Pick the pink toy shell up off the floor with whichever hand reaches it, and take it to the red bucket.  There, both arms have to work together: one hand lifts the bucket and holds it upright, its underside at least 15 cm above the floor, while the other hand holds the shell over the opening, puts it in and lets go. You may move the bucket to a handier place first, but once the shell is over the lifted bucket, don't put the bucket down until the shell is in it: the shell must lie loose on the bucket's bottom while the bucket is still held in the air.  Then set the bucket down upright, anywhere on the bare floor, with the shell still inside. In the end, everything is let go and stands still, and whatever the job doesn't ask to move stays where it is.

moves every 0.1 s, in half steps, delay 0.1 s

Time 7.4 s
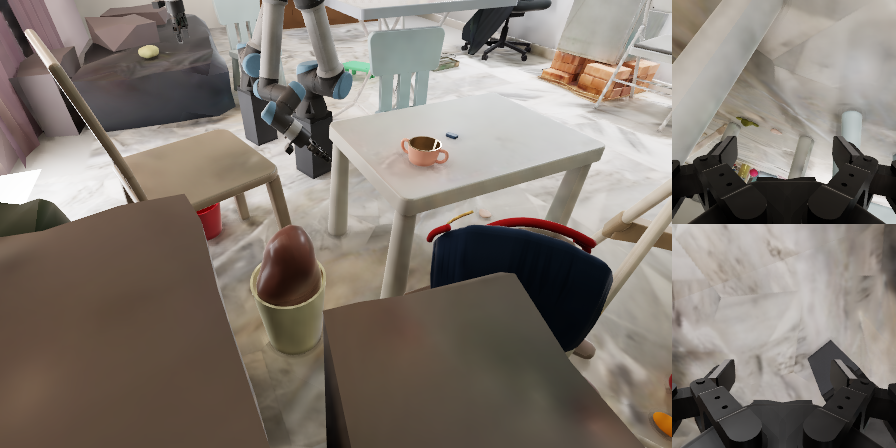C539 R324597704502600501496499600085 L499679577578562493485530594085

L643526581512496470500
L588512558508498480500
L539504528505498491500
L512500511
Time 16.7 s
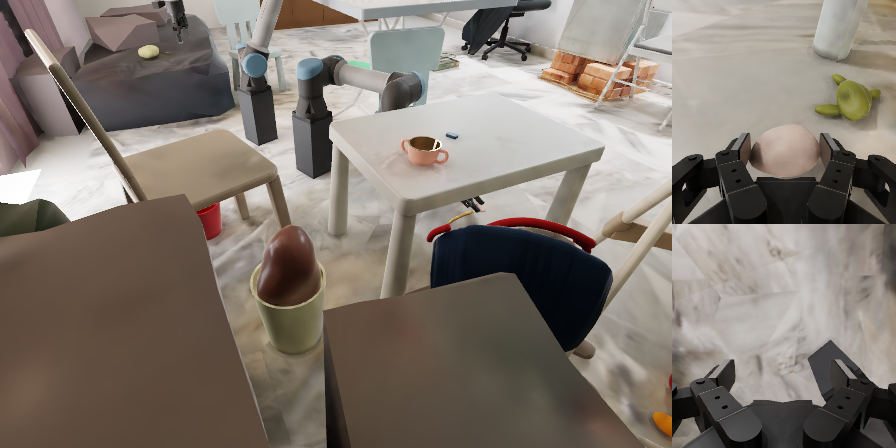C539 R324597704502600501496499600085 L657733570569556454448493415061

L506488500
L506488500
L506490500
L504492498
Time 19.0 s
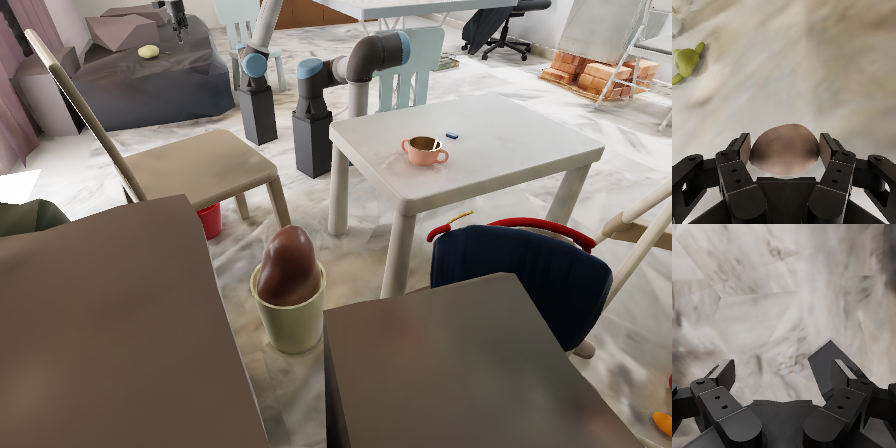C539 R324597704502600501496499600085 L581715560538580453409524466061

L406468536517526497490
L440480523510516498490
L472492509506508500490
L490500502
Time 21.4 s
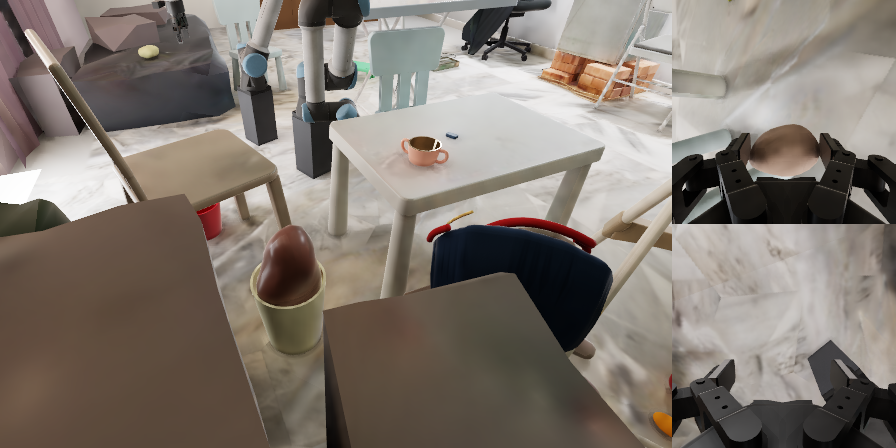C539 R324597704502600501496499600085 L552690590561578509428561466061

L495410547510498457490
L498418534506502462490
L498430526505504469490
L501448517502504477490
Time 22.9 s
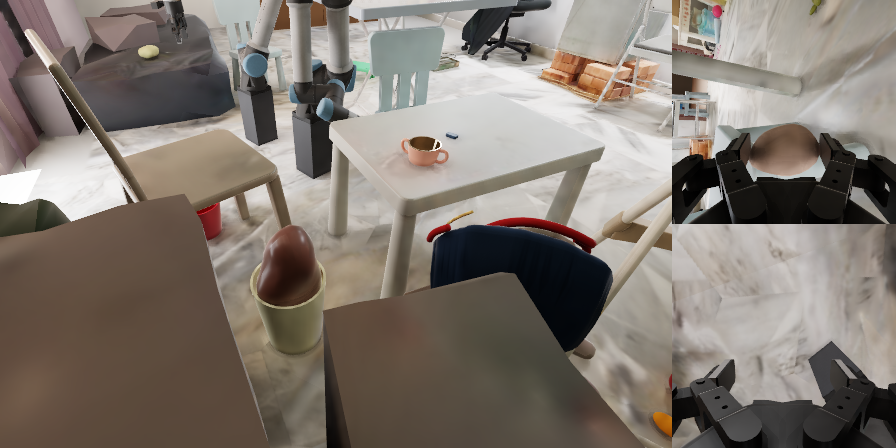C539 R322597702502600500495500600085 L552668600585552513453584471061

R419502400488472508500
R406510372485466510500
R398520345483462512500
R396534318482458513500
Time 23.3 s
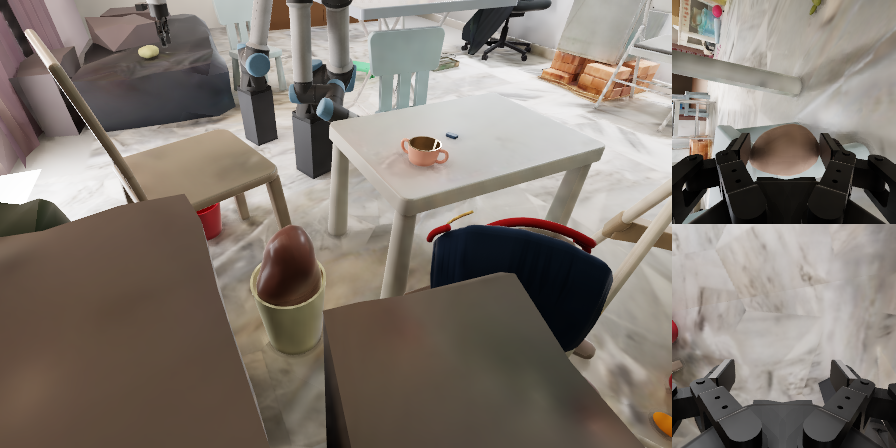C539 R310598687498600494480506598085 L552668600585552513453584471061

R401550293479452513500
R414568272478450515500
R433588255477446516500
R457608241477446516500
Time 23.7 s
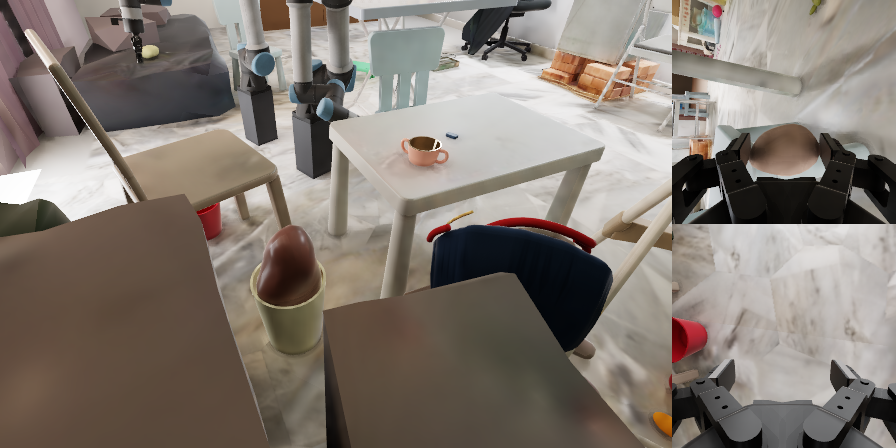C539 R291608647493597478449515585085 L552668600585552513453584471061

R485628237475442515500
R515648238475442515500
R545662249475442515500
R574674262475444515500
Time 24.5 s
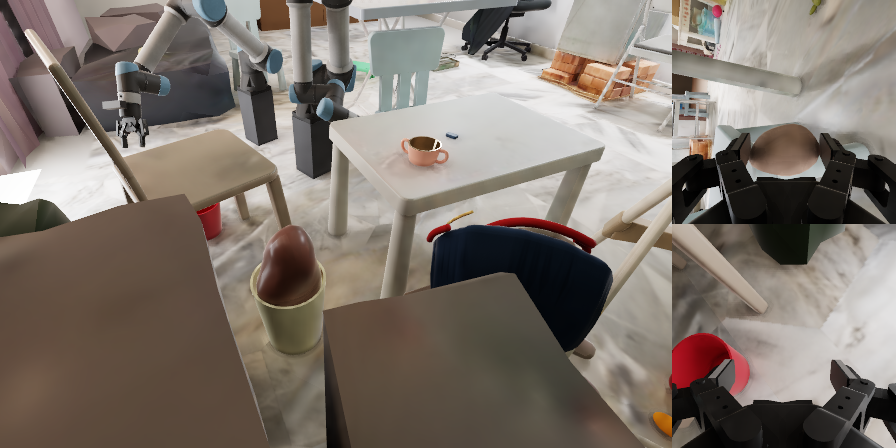C539 R306664563502585447405518527085 L552668600584552513453584471061

R632652399481460509500
R622632425483468509500
R604610447486472506500
R582582465489480506500
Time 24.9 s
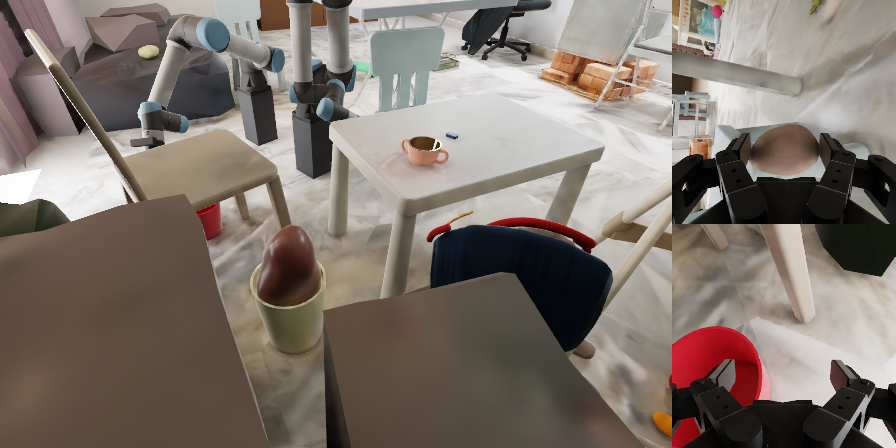C539 R329691545510578439401514502085 L552668600584552513453584471061

R552550480493488502500
R525522491496494502500
R507506496
hold
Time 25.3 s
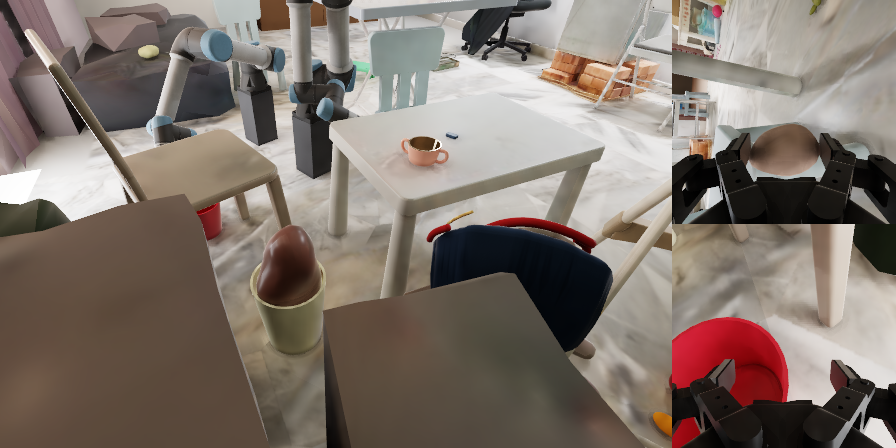C539 R337699542513576437401512494085 L552668600584552513453584471061

hold
hold
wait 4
R503512500500500500460
R504524501501500501460
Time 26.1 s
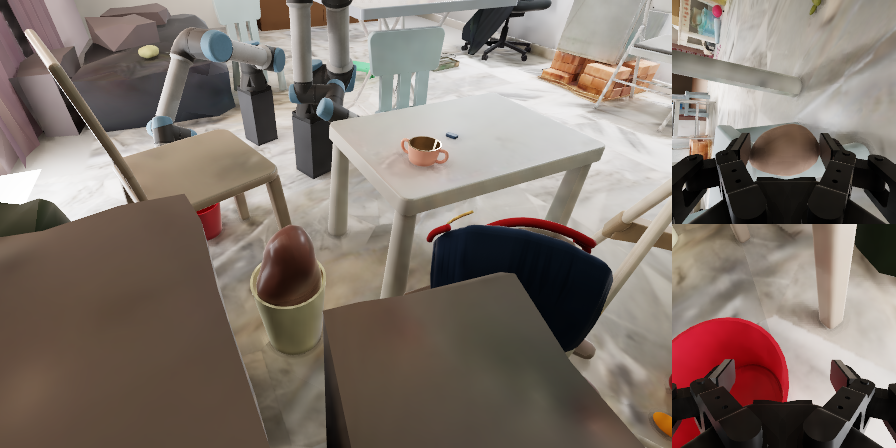C539 R338700542514576436401512493083 L552668600584552513453584471061

R504522501501502501460
R503522500500502500464
R503524500501500499478
R501524501501500499492
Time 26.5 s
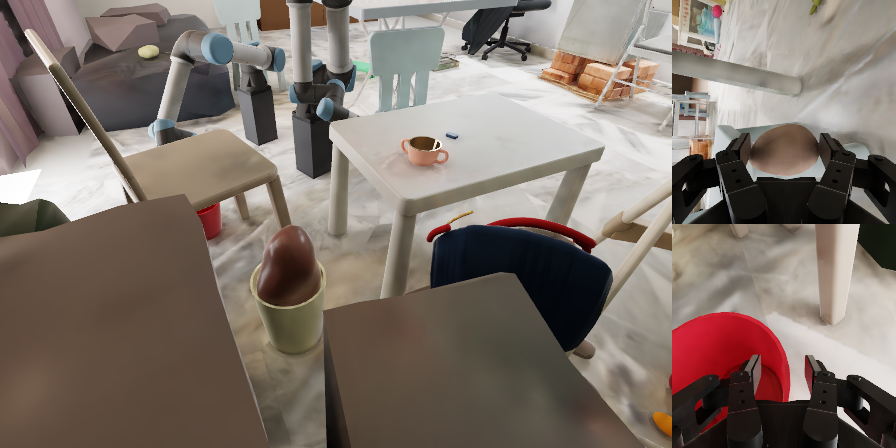C539 R338704542513576437401512494036 L552668600584552513453584471061

R499524501
R499526501
R499524501
R499524501
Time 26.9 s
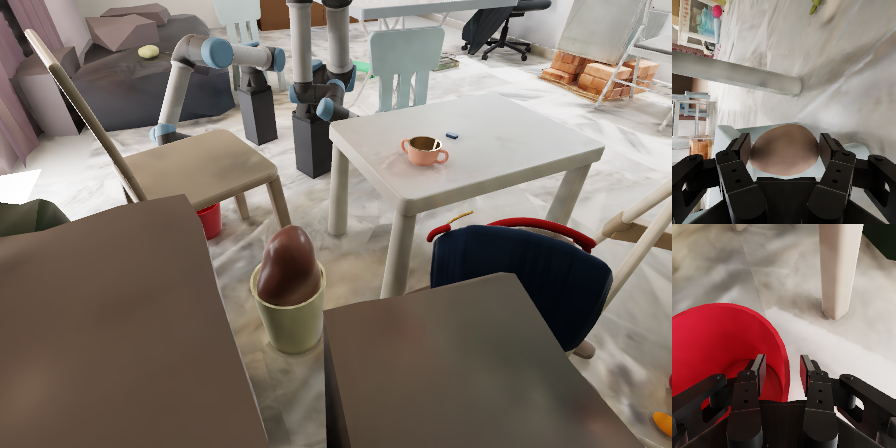C539 R339708542514576437401512494032 L552668600584552513453584471061

R499526499
R499524499
R497510500500500500468
R499502501500500500468
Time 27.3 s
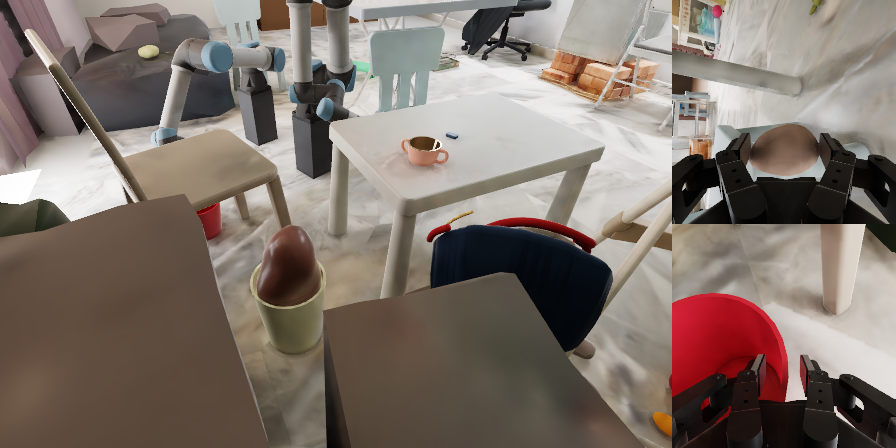C539 R339712542514576437401513494032 L552668600584552513453583471061

R499500501500500500471
R499500501500500500485
R499500501500500500490
R499500501500500500490
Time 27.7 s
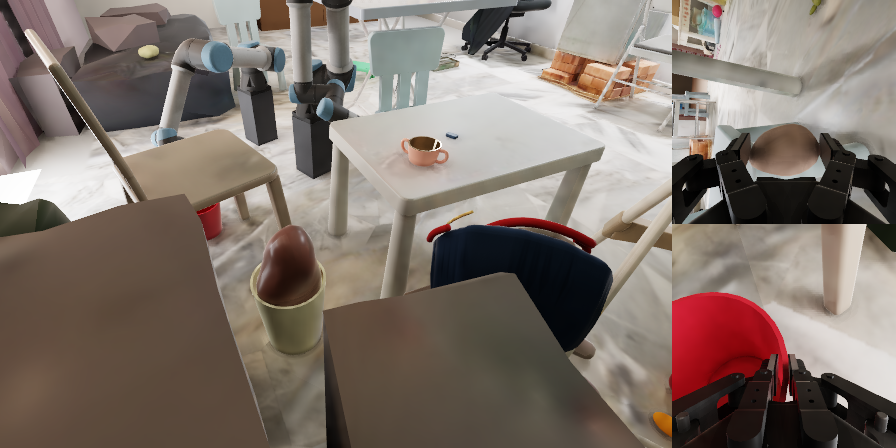C539 R339712542514576437401513494009 L552668600584552513453583471061

R499500501500500500490
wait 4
R496482513
R492466526
R488446551
R485436566
R487424584
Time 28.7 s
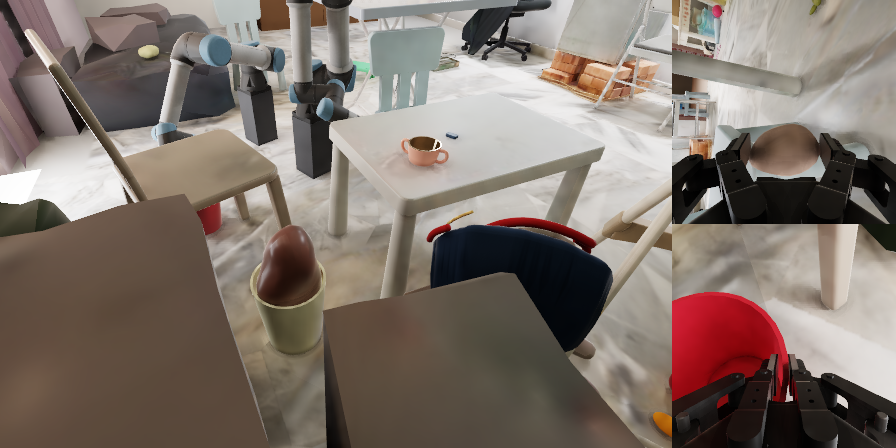C539 R338708549514577438401513494009 L552668600584552513453583471061

R492418588
R503416593
R510416592
R523418590
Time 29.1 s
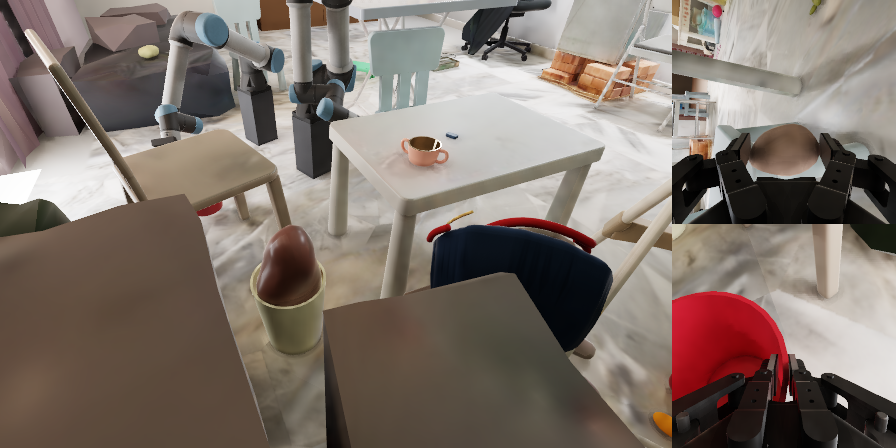C539 R337695565514577438401513494010 L552668600584552513453583471061

R529416587
R543418583
R548416580
R556418574
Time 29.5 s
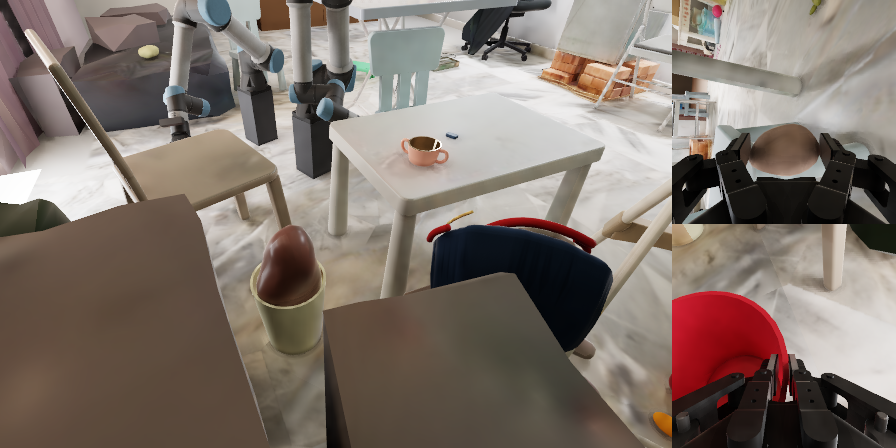C539 R342684580514577438401513494010 L552668600584552513453583471061

R561418570
R570420565
R574420561
R578422554
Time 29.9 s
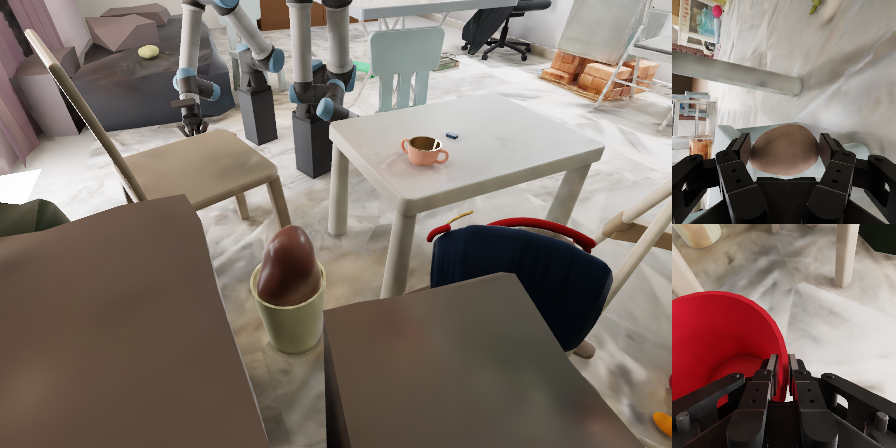C539 R353670594514577437401513494010 L552668600584552513453583471061

R577424550
R569434540
R559446533
R535468516
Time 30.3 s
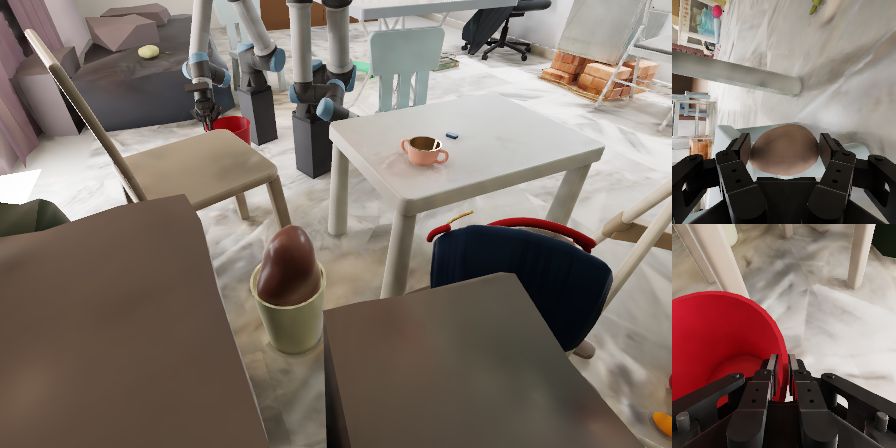C539 R368657604514576437401513494010 L552668600584552513453583471061

R516484507
R503494497
R503496497
R501496499
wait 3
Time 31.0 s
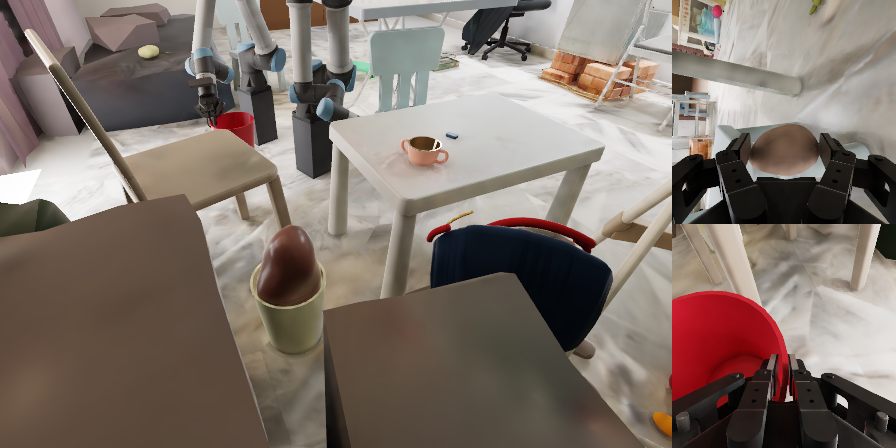C539 R371654606514576437401513494010 L552668600584552513453583471061

hold
L493500490499500501490
L468502467492502506490
L427502435481504515490
L379502404473506524490
L332498384466506531490
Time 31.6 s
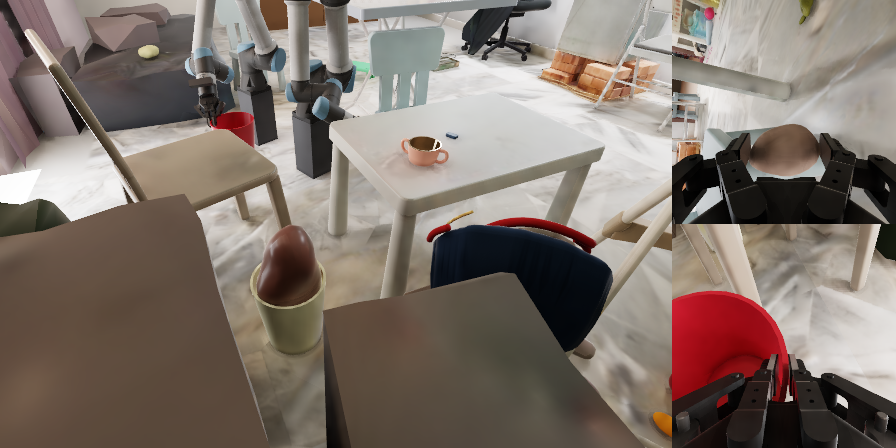C539 R371654606514576437401513494010 L544669593582557508448578466061

L288490379463506540490
L246480392464504548490
L211466417469504556490
L303474456483502536490
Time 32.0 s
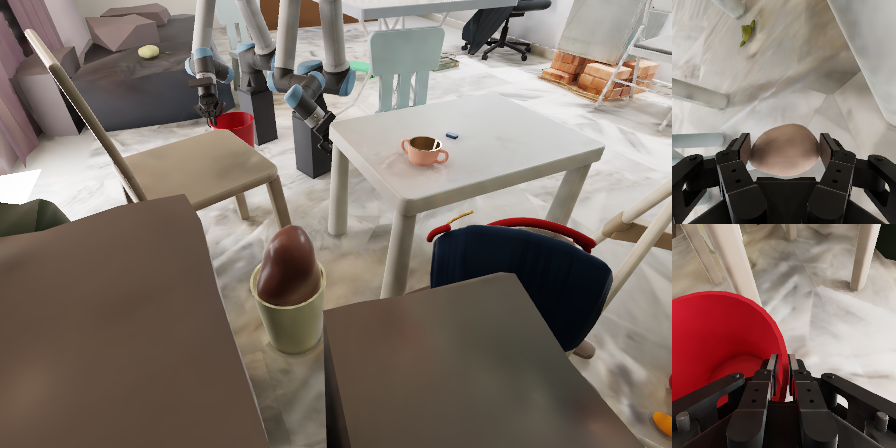C539 R371654606514576437401512494010 L505667573564576491430554453061

L294464483489502539490
L264452513493500543490
L288454513493502540490
L298448544500500538490
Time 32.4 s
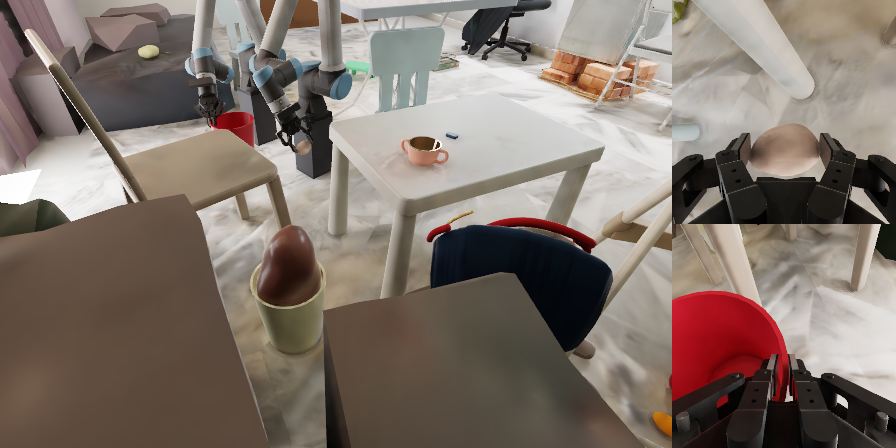C539 R371654606514576437401512494010 L463660571541590484418529450061

L290434575506500541490
L313440569506500535490
L339438588510500531490
L348432607515500528490
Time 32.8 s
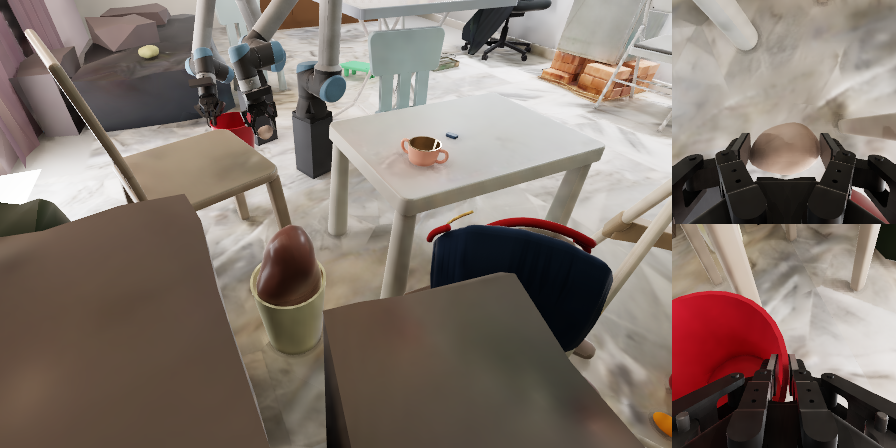C539 R371654606514576437401512494010 L430650582521597486414511450061

L319408648521502536490
L365418636521502528490
L408434611518502519490
L446458570512500511490
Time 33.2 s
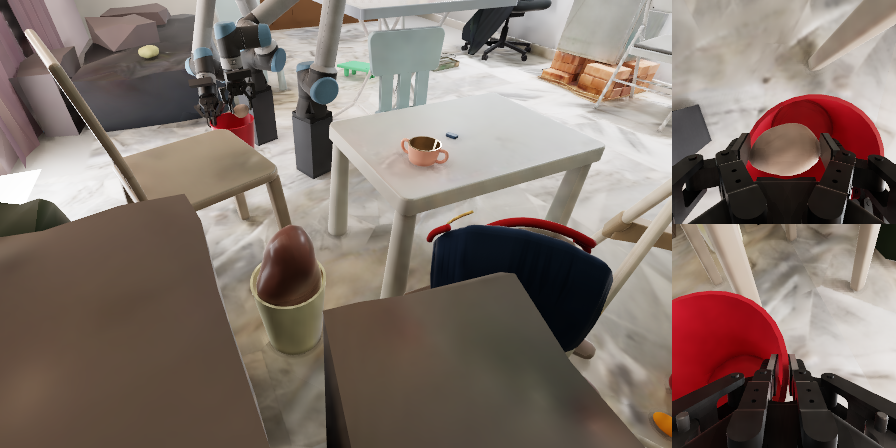C539 R371654606514576437401512494010 L403636605502600498412501452061

L476482532504500504490
L493496507
L499498501
hold
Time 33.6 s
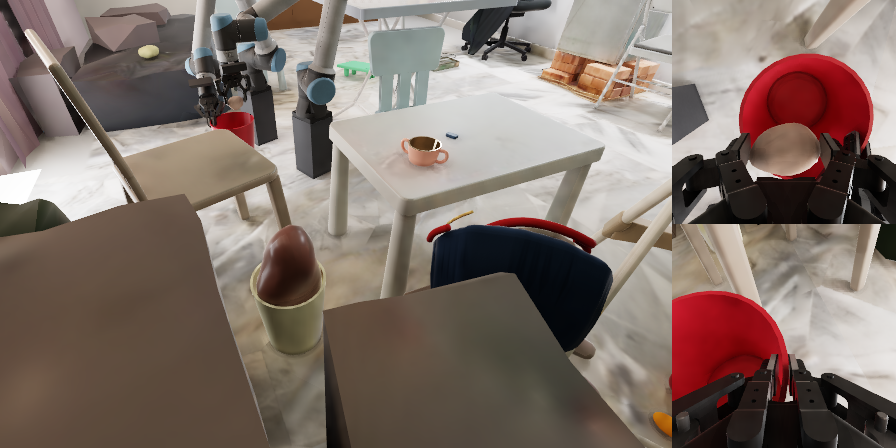C539 R371654606514576437401512494010 L399632611499600501413500452061

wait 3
L494510497
L483538492500498500490
L470580486501494499490
L465620481501490499490
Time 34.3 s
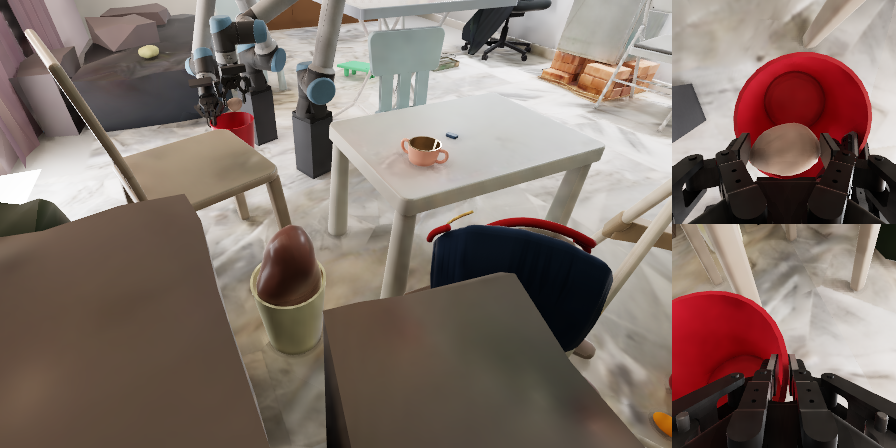C539 R371654606514576437401512494010 L397636610499600501413499451061

L472644480501488499490
L484654482500486500490
L498650487500486500490
L510636493500488500490
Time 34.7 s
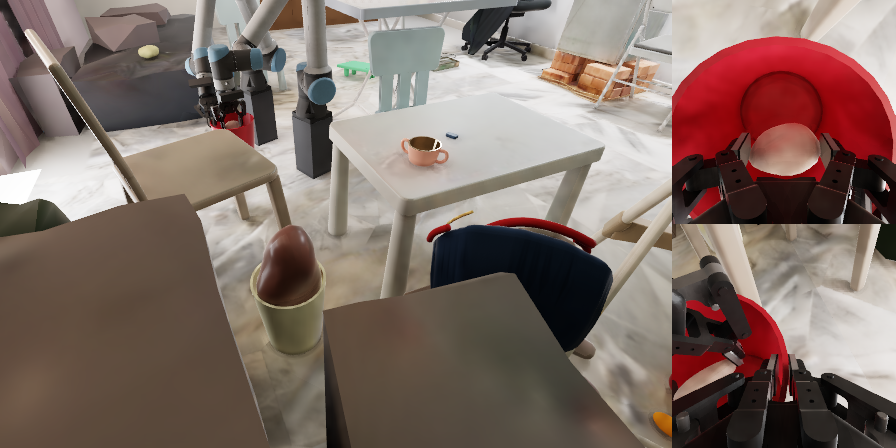C539 R371654606514576437401512494010 L391660607499600501416499445061

L517608497501490499490
L515570498501492499490
L511532500
L506510500
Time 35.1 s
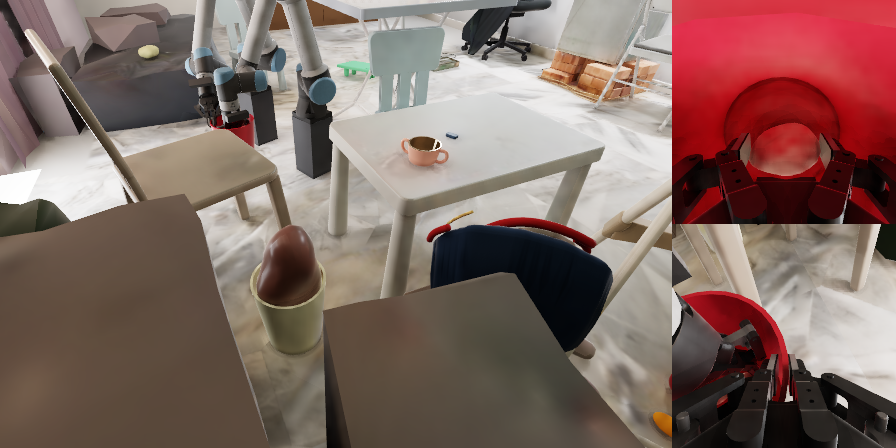C539 R371654606514576437401512494010 L393677606498600501420500440061

L506504500
L504504498
L504502498
L504502498
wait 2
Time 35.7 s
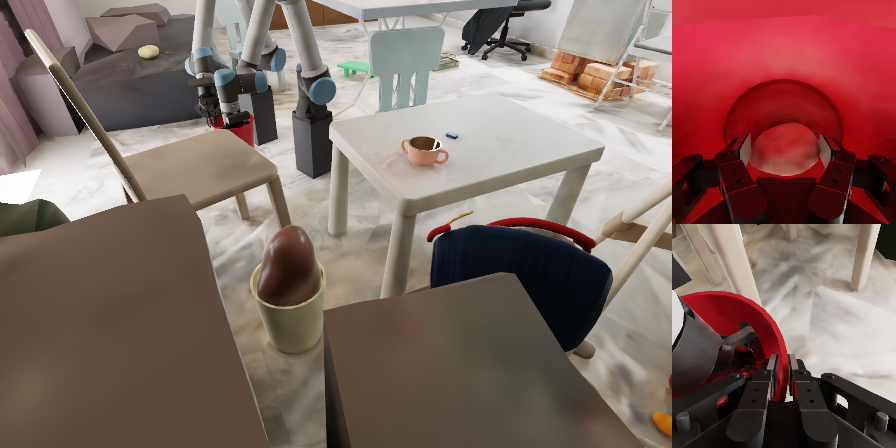C539 R371654606514576437401512494010 L393678606499600502420500440061

hold
L501500501500500500514
L501500501500500500513
L500500500500502500513
L499500499500502500509
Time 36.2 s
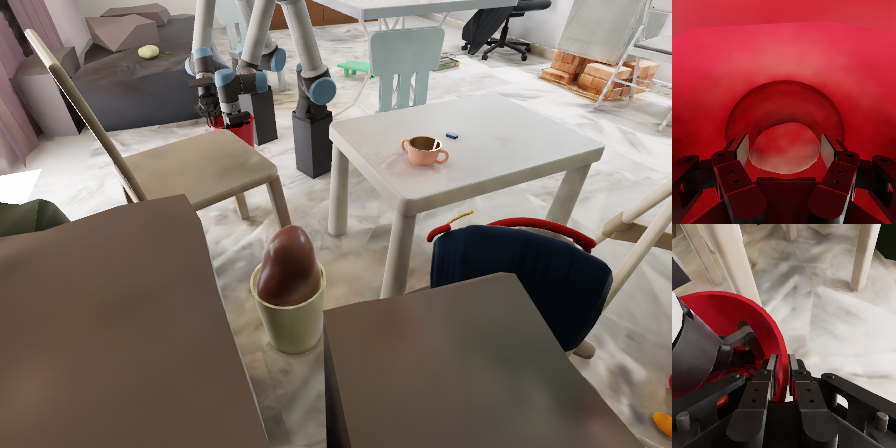C539 R371654606514576437401512494010 L393678606499600502420500440070

hold
hold
hold
hold
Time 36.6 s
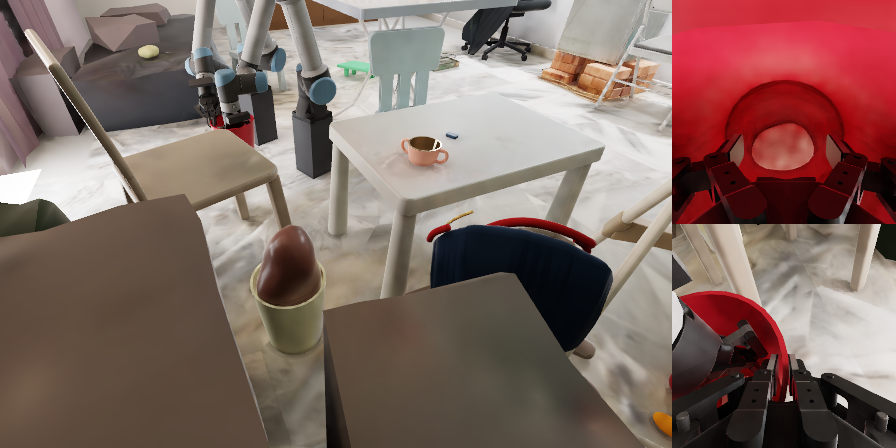C539 R371654606514576437401512494010 L393678606499600502420500440074

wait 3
L500478500
L500456500
L499424501
L497408500
L499390499499500501511
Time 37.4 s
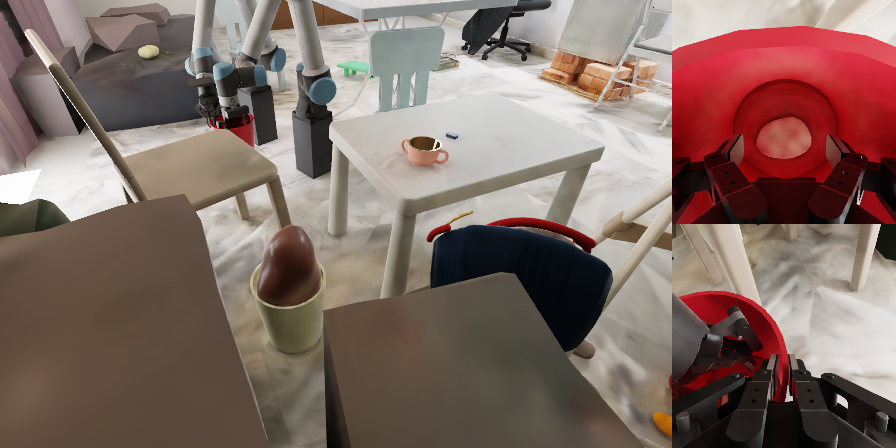C539 R371654606514576437401512494010 L394670606499600502420501440074

L499386499499500501511
L508384491499500501510
L515386481
L530392468
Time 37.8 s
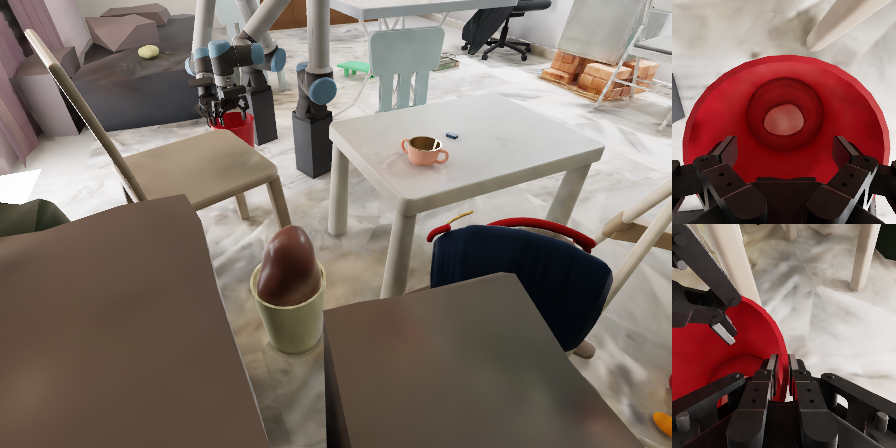C539 R371654606514576437401512494010 L394650606499600501420500440085

L534394461
L544402453
L545406452
L544422453
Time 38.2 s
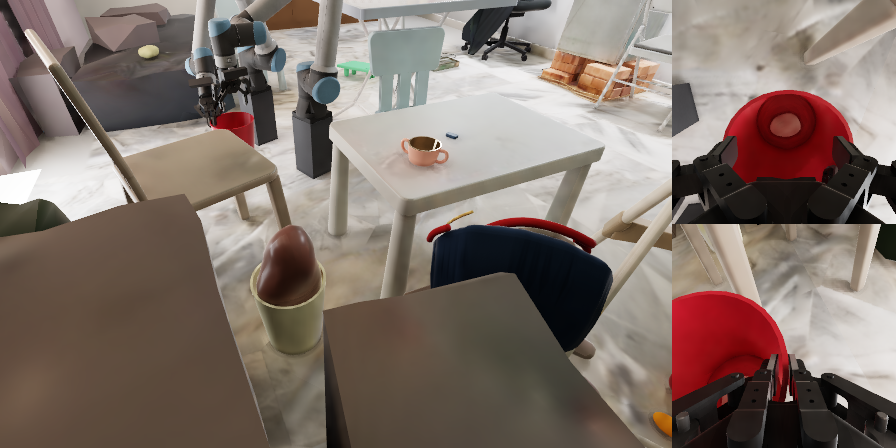C539 R371654606514576437401512494010 L401632598499600501420500440085

L540434458
L523462475
L510482490
hold
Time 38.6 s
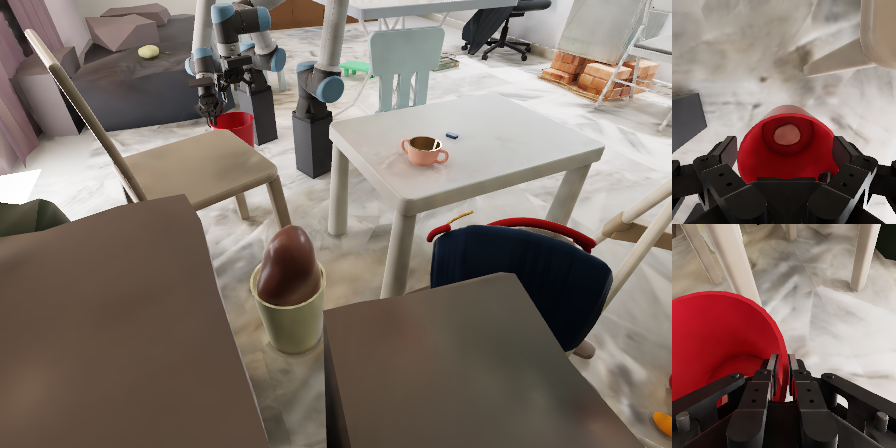C539 R371654606514576437401512494010 L407622592499600501420500440085

hold
R498512496
R495544487
R489592479
R489640476
R491674483
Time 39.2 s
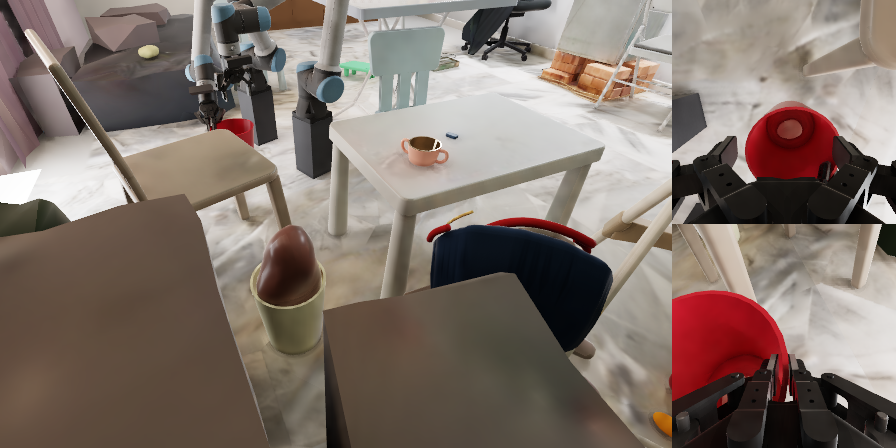C539 R370663603514576437401512493010 L407622592499600501420500440085

R497694494
R505694510
R511678521
R512646528
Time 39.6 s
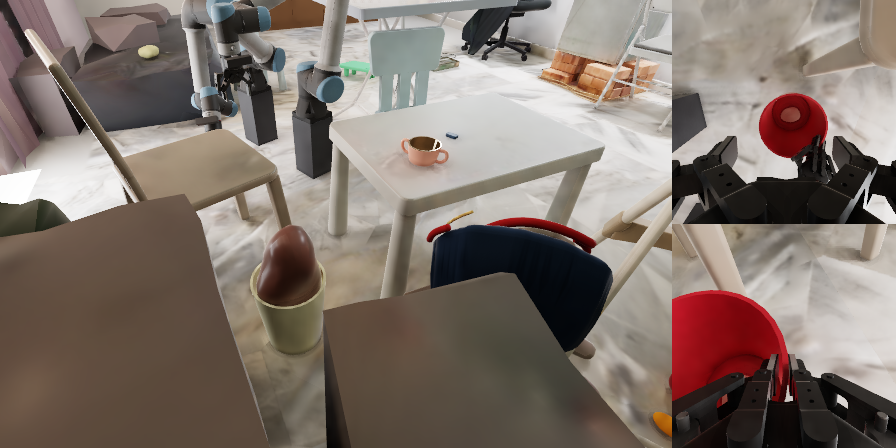C539 R369696602514576437401512493010 L407621592499600501420500440085

R509596522
R505546513
R502514504
R500504503
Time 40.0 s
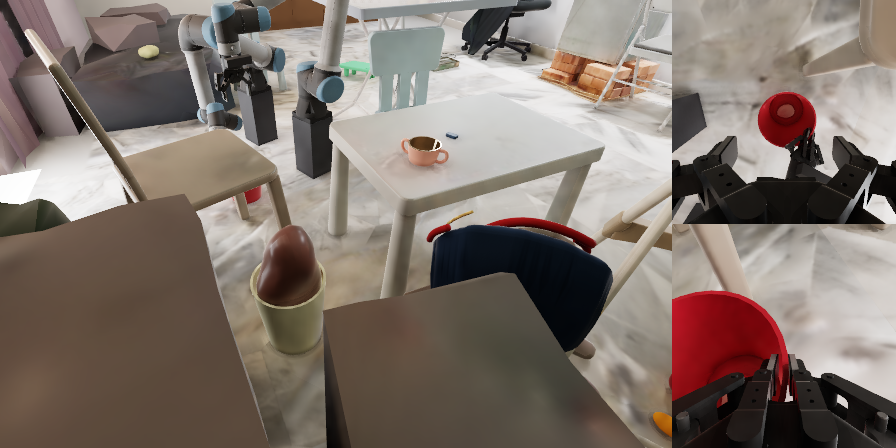C539 R371711605514576437401512493010 L407621592499600501420500440085

R500504503
R500504503
R500504503
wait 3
R500502500500500500530
R500502500500500500530
R500500500500500500530
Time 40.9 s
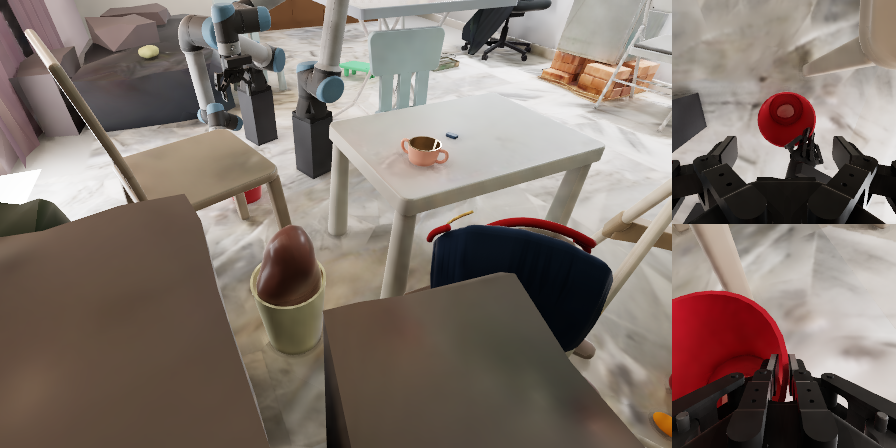C539 R371712606514576437401512493015 L407621592499600501420500440085

R500500500500500500519
R500500500500500500507
hold
hold
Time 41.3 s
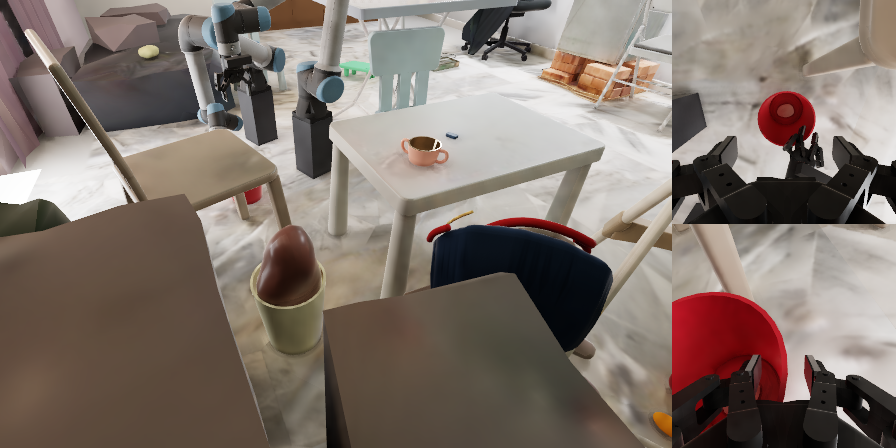C539 R371712606514576437401512493039 L407621592499600501420500440085

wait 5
R499482501500500500540
R499464501500500500540
R493436504500500500540
R490422507500500500531
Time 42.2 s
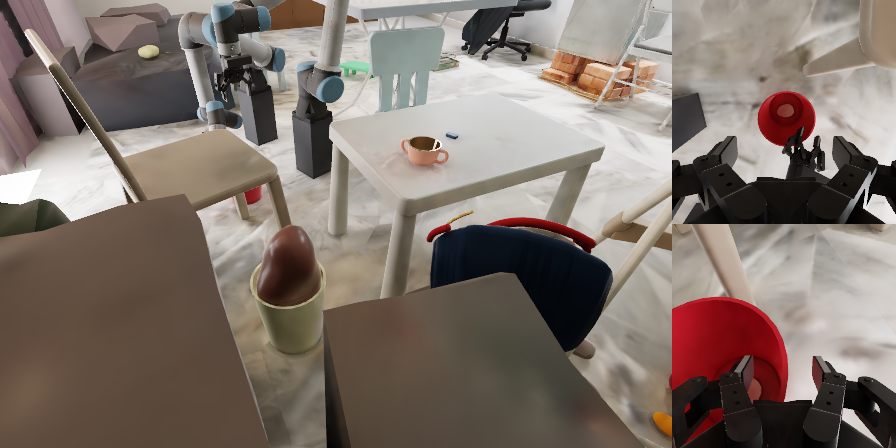C539 R371709606514576437401513493053 L407621592499600501420500440085

R484410515500500500520
R481408520500500500509
R477420522
R478432521
